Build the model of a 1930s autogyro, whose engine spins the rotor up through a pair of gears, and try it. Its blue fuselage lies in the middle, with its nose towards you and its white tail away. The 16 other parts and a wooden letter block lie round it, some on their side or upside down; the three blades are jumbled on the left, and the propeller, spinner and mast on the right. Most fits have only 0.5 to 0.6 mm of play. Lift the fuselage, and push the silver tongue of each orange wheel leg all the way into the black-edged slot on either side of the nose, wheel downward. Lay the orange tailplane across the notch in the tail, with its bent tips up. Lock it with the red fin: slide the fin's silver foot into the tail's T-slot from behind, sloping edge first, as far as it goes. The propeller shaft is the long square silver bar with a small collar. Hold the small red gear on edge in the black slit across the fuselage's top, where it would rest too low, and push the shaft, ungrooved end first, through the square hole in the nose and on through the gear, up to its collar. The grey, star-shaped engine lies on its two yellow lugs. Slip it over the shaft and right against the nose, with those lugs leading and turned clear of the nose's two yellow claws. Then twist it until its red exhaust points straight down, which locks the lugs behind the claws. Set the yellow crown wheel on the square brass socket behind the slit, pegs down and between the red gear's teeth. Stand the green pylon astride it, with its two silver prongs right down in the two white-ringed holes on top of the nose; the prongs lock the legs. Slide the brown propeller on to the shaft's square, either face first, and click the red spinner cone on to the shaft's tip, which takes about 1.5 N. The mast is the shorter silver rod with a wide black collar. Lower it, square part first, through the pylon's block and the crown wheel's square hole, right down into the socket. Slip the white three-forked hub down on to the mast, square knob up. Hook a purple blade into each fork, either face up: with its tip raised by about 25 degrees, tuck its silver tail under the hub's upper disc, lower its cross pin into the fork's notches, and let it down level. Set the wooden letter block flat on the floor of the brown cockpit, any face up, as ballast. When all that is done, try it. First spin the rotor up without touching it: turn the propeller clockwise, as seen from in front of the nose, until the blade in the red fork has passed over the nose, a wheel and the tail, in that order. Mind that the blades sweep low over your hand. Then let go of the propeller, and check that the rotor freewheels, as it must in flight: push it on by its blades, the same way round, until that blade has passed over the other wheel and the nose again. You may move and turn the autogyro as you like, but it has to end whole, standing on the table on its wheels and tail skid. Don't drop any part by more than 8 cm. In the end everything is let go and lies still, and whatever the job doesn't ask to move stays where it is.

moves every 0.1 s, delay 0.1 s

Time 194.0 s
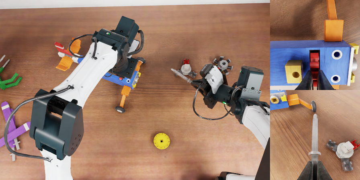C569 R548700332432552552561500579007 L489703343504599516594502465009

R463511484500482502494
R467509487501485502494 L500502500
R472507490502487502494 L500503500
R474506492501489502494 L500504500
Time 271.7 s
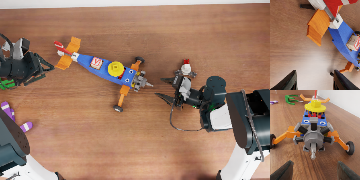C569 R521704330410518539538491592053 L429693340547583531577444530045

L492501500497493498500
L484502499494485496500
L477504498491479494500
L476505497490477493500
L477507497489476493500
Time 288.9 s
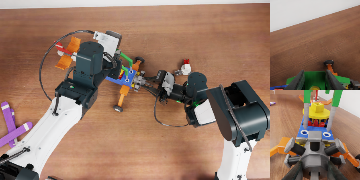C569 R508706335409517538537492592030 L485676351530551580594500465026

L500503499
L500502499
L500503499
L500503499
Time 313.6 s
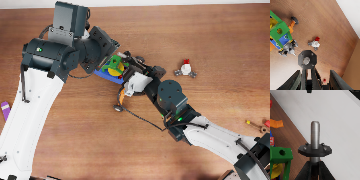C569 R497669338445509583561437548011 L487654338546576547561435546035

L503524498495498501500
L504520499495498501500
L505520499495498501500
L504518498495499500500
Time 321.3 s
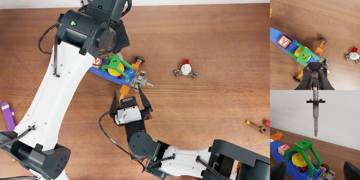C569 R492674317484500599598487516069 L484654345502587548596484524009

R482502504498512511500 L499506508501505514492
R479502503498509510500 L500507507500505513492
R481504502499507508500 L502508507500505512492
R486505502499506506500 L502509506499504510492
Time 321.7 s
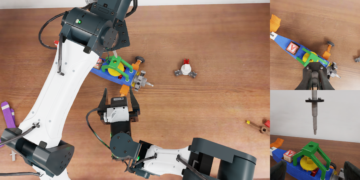C569 R486674317493500600600498507069 L482654347495586551598494520009

R490505503499504503500 L503512505499503508492
R494503503500503501500 L504514504499502506492
R495503503 L504518503498501505492
R494503503 L504521501497501504492
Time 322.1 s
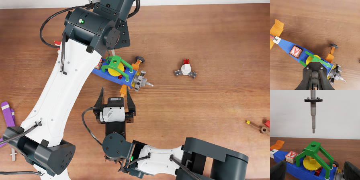C569 R486675317496500600600500504069 L482654348493585552598497518009

R494502502 L504519500498501503492
R494502502 L503516499498502503492
R495502502 L502510497499502503492
R497501501 L502504497
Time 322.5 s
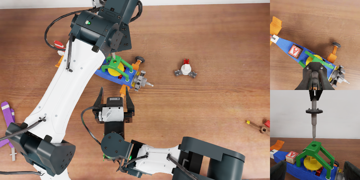C569 R485675318497500600600501503069 L483660349491586550598500518009

L502501497
L502500497
L502500497
L502501497
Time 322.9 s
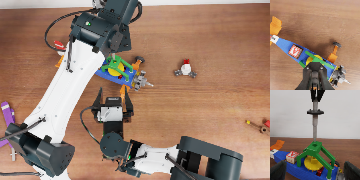C569 R484675318497500600600500503069 L482660349491586550598500517009

L502501498
L501500499
hold
hold
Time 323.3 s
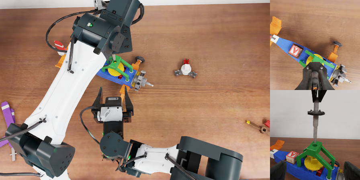C569 R484675318497500600600500503069 L483660348491586550599501516009

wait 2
L501503499
L501505499
L500508499
L500508499
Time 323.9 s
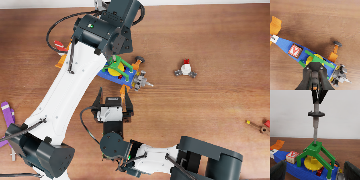C569 R484675318497500600600500503069 L483662348491586550599501516009

L499506499
L499502499
hold
hold
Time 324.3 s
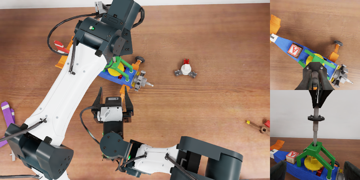C569 R484675318497500600600500503069 L483663348490586550599502516009

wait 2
L500502500
L500504500
L500504500
L500502500
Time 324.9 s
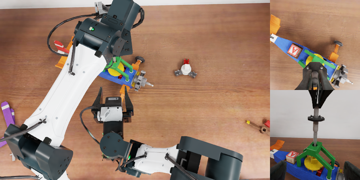C569 R484675318497500600600500503069 L483664348490586550599502516009

hold
hold
L500502500
L500504500
L500508500
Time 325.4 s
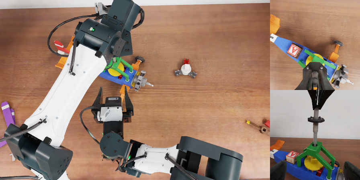C569 R484675318497500600600500503069 L483664348491586550599501516009

L500510500
L499512500
L499512499
L499511499
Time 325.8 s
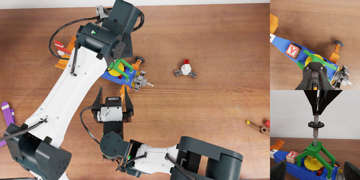C569 R484675318497500600600500503069 L483668348491586551599501516009

L499510499
L499508500
L499508500
L500509500
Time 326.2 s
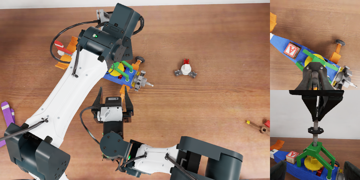C569 R484675318497500600600500503069 L483671348490586550599501516009

L499508500
L499506499
L499502499
hold
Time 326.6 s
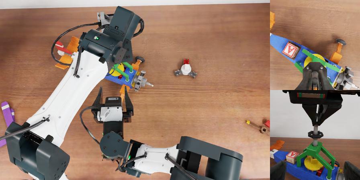C569 R484675318497500600600500503069 L483673348490586550599502516009

hold
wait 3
L500505500
L500507500
L500509500
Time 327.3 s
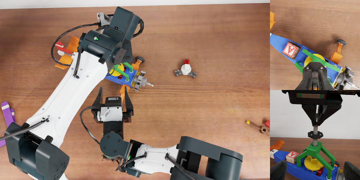C569 R484675318497500600600500503069 L483674348490586551599501516009

L500509500
L500510500
L500509499
L500506499
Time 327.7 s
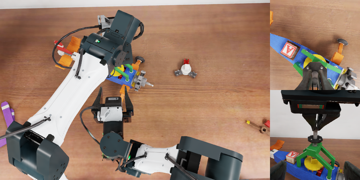C569 R484675318497500600600500503069 L483677348490586550599502516009

L500502499
L500501500
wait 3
L500505500
L500508499
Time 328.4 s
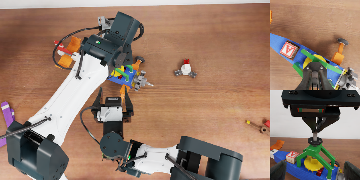C569 R484675318497500600600500503069 L483678348490586551599502516009

L500508499
L500509499
L500509499
L500510499
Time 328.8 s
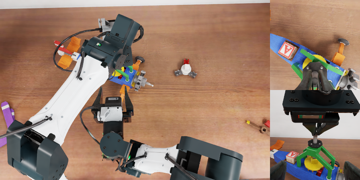C569 R484675318497500600600500503069 L483680348490585551599501516009

L500507499
L501507499
L501507499
L501507499
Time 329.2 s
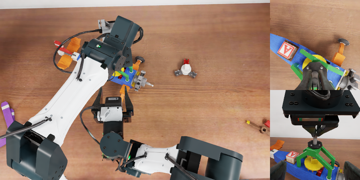C569 R484675318497500600600500503069 L483680348491585552599501516009

L501506499
L501505499
L500505499
L501505499
L501505499
L501505499
L500505499
L501505499
L501505499
L501505500
L500505500
L500504500
L500504500
L501504500
L500504500
L500504500
L500504500
L501504500
L501504500
L500504500
L500503500
L501504499499503500492
L501503499499505500492
L501504498499501500492
L499504498499496499492
L499504499499495499492
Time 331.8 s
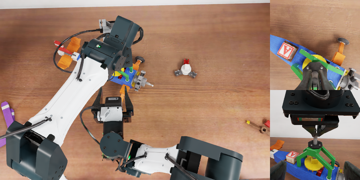C569 R484675318497500600600500503069 L483680348491585552599502514009

L499504500499495499492
L500505501500498499492
L500507501500500499492
L500508499
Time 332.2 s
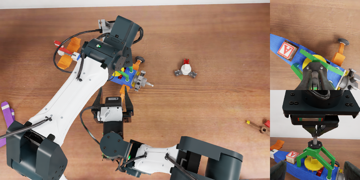C569 R484675318497500600600500503069 L483680348491585552599501516009

L500508498
L500508498
L500508498
L500507498
L500506498
L500506498
L500506498
L500506498
L500506498
L500506498
L500506498
L500506498
L500506498
L500506498
L500506498
L500506498
L500506498
L500506498
L501505498499502500492
L501504499499504500492
L500504498499501500492
L499504498499497499492
L499504499499495499492
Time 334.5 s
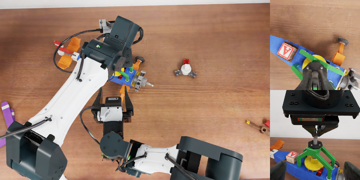C569 R484675318497500600600500503069 L483680348491585552599502514009

L499504500499494499492
L499506500499497499492
L500508501500499499492
L500509499
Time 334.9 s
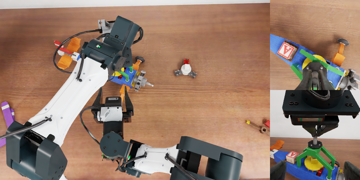C569 R484675318497500600600500503069 L483680348491585552599501516009

L500509499
L500509499
L500509499
L500507499
L500506499
L500506499
L500506499
L500506499
L500506499
L500506499
L500506499
L500506499
L500506499
L500506499
L500506499
L500506499
L500506499
L500506499
L500503499
L500500499
L500497499500500500492
L501493500
L501493500
L501493501
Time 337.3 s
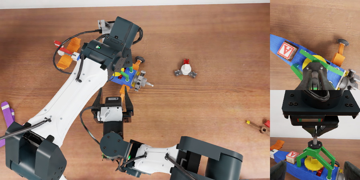C569 R484675318497500600600500503069 L483680348491585552599501516009

L501493501
L501493501
L501493501
L500493501
L500493501
L500493500
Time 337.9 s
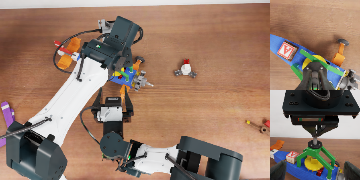C569 R484675318497500600600500503069 L483680348491585552599501516009

L501493500
L500493501
L500494501
L500494501
L500494501
L500494501
L500494501
L500494501
L500494501
L500495501
L501495501
L500496500
L500496500
L499497500
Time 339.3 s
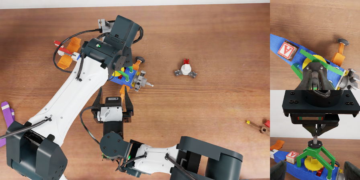C569 R484675318497500600600500503069 L483680348491585552599501516009

L500497500
L500497499
L500497499
L499497500
L499497500
L499498500
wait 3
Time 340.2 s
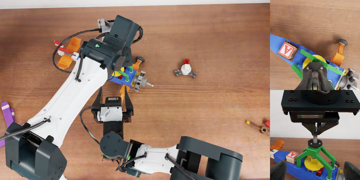C569 R484675318497500600600500503069 L483679347491585552599501516009

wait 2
L501502499501502500492
L501503499501504500492
L500504499501503501492
L500507498500501501492
L499509499500496501492
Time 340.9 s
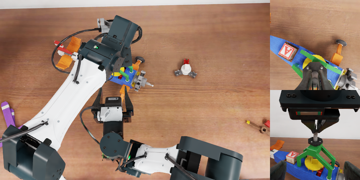C569 R484675318497500600600500503069 L483677347492584554599500515009

L498509500499492501492
L497510501499495501492
L499511502500500502492
L500514501499502502492
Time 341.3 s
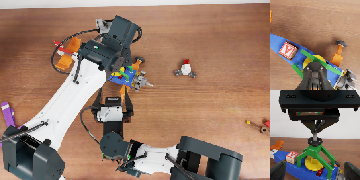C569 R484675318497500600600500503069 L483677347492584554598498518009

L500517501499502503492
L499520500
L499520500498501502492
L500520501498500503492
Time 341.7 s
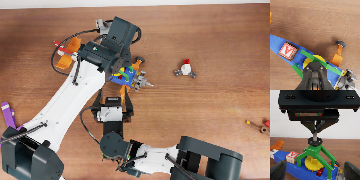C569 R484675318497500600600500503069 L483677347492583555599498517009

L500520501497500503492
L500519501497500503492
L500518501497500503492
L500516501497500503492
L500516501497500503492
L500516501498500502492
L500516501498500502492
L500516501497500503492
L499516501497500503492
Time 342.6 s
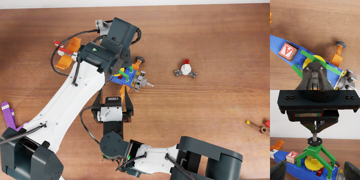C569 R484675318497500600600500503069 L483677347492583555599498517009

L500516501497500502492
L499516501497500502492
L499516500497500502492
L499516500497500502492
L500515500496500502492
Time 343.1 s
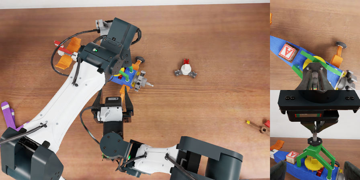C569 R484675318497500600600500503069 L483678347492583556599499516009

L500513499497500502492
L499511499497500501492
L498505497
L499505497
